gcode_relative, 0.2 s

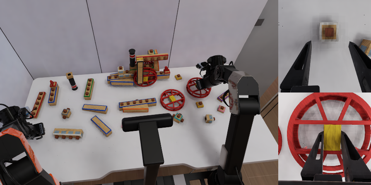R 452 -350 48, 47 14 -87, 24 -97 -2, 24. L 268 452 56, 49 10 -87, 20 -98 0, 55. Camera -175 45 830, 62 -7 -78, -11 -99 0

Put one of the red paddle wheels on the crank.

T1 G91 G1 X1.2 Y0.5 Z1.4 A0.0 B-0.2 C0.0 S0.4
T2 G91 G1 X0.0 Y0.0 Z0.0 A0.0 B0.0 C0.0 S53.9
